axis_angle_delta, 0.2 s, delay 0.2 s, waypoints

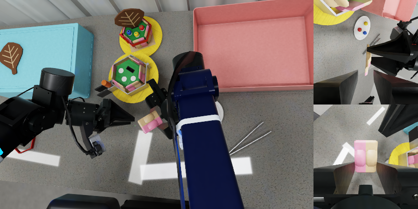R 360 -85 157, -16 59 -79, 83 51 21, 39. L 354 -23 191, -8 -79 -61, 23 -61 76, 26. Camera 322 -210 726, 13 21 -97, 3 -98 -21

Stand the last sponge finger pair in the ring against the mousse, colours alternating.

right position: 0.1 0.1 0.2; rotation: 0.99 -0.03 -0.11 0.3; gripper: 0.0
left position: -1.0 -0.7 0.2; rotation: -0.50 -0.44 -0.75 5.1; gripper: 2.6
